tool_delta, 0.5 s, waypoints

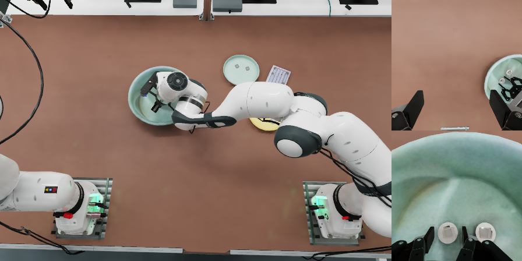R -187 1016 498, -34 91 22, 54 0 84, 50. L -480 621 671, 5 100 3, 100 -5 0, 89. Camera 1038, -1 94 33, 100 1 0

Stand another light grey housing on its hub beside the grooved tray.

R515506437503502496499
